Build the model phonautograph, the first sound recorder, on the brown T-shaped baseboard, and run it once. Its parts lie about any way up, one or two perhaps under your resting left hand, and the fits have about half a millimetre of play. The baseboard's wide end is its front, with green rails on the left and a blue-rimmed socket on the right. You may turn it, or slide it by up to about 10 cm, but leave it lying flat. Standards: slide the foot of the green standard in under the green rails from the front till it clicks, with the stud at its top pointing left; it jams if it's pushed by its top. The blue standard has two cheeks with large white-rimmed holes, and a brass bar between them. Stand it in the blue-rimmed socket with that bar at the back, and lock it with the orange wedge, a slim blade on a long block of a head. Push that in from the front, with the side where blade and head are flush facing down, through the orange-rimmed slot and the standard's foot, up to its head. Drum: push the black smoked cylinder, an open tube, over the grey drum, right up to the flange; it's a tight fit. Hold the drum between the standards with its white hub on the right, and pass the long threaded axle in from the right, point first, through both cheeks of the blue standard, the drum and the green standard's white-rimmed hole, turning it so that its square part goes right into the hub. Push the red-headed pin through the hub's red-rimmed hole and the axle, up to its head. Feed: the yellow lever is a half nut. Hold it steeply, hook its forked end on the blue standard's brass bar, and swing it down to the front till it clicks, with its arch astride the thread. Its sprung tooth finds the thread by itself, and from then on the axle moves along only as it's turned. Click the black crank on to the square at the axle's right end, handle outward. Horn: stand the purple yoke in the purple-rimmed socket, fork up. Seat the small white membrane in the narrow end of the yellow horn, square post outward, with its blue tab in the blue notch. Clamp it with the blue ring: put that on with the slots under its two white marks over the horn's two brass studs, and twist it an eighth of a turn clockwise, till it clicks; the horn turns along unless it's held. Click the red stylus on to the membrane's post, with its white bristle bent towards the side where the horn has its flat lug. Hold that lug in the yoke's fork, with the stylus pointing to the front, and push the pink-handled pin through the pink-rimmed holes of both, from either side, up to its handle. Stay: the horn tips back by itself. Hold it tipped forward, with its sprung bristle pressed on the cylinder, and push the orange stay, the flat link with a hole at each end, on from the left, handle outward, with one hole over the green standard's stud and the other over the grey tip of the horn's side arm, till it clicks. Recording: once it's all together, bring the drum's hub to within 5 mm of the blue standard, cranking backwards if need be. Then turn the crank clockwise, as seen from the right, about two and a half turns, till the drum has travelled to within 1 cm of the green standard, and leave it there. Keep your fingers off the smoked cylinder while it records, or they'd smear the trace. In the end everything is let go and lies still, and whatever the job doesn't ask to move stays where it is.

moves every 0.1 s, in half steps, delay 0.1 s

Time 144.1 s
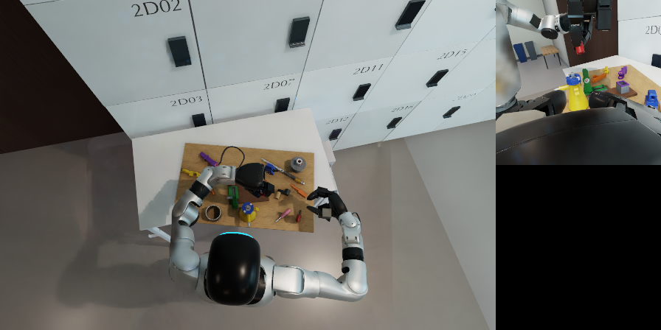C569 R562753311401512509511515598023e580723246 L520746317534583456587454481015e458732300

R579508483500516451505 L477520480496512540490
R579506483500516453505 L474520481497512538490
R573502487501512456505 L473518482497512534490
R557500492503510466505 L479512488498508526490
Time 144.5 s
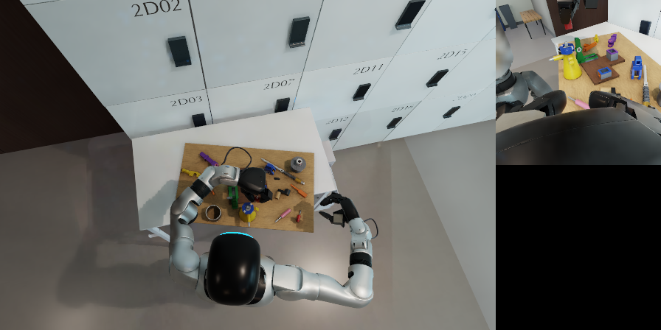C569 R573756307408537516522513597023e581717243 L515750313509588454594477474015e458730301

R548500492502508470505 L482514491498506521490
R543500494502508474505 L481516493497506519490
R540498495501506476505 L483516494497506519490
R538498496501506480505 L485512495497504514490
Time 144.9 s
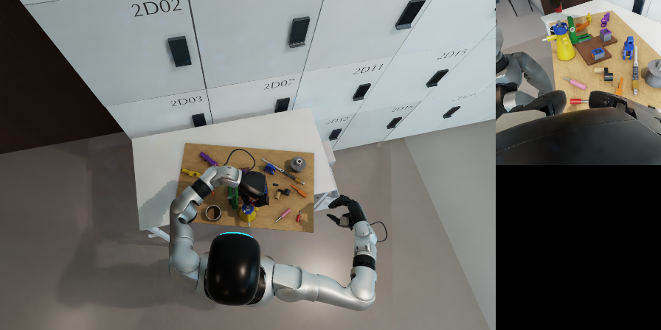C569 R579757305416550519528509596023e580714242 L511754311493588453595492469015e458728301

R531498495499506484505 L490508497498502508490
R523498498499504488505 L495506497498500504490
R516498499500502491505 L496508498499500502490
R513498500501502494505 L496512498499500502490
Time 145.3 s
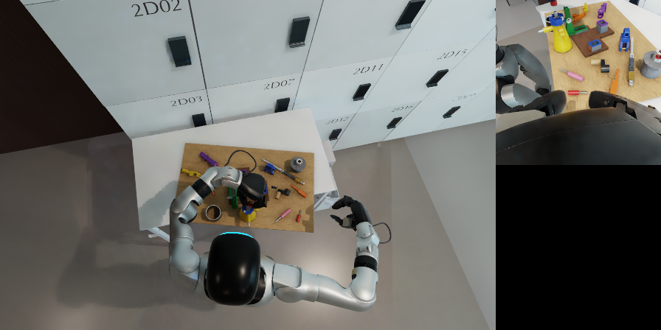C569 R582757305419555521530508595023e580712242 L509756311486587453595497468015e458728301

R513498500501502494505 L496516498498500504490
R513498500501502494505 L498512499
R512500499500502496505 L500506500
R507500499499502497505
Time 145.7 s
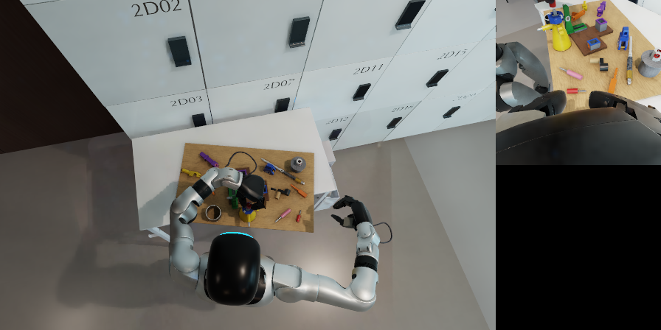C569 R583756305420556521530507595023e580712242 L509758310484587453594500467015e458729301

R504500500499500497505
R503500499500500500505
R502500501500500500505
R498500499500500500505
